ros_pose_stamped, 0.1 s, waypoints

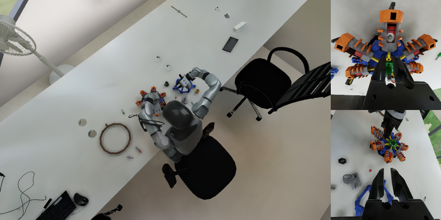R 257 -212 148, 24 74 -63, 93 2 38, 13. L 287 -11 72, 11 8 -99, 37 92 12, 14. Camera -76 196 1235, 23 -20 -95, -68 -74 -1
right_pose: {position: {x: 0.2571, y: -0.2118, z: 0.1478}, orientation: {x: -0.574, y: -0.697, z: -0.399, w: 0.158}}
right_gripper: {position: 0.0133}
left_pose: {position: {x: 0.2867, y: -0.0106, z: 0.0717}, orientation: {x: 0.190, y: 0.979, z: 0.050, w: 0.048}}
left_gripper: {position: 0.0137}

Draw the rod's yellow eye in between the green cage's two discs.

right_pose: {position: {x: 0.2568, y: -0.2121, z: 0.1476}, orientation: {x: -0.575, y: -0.699, z: -0.397, w: 0.153}}
right_gripper: {position: 0.0137}
left_pose: {position: {x: 0.2850, y: -0.0094, z: 0.0626}, orientation: {x: 0.192, y: 0.979, z: 0.054, w: 0.047}}
left_gripper: {position: 0.0141}
